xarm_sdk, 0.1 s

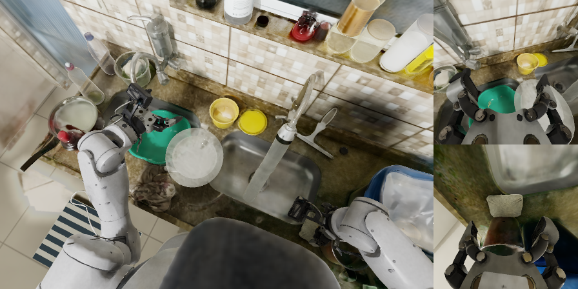R 322 -254 77, 0 0 -100, 99 -16 0, 121. L 458 340 213, 93 -27 -26, -28 -96 -3, 121. Camera 175 41 872, 32 14 -94, 41 -91 0
right.set_servo_cartesian([322.3, -254.4, 76.7, -179.8, -0.1, 80.6])
right.set_gripper_position(850)
left.set_servo_cartesian([458.2, 340.0, 212.9, -172.4, -74.9, -23.8])
left.set_gripper_position(850)

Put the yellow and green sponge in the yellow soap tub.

right.set_servo_cartesian([320.5, -253.4, 54.5, -179.8, -0.1, 81.2])
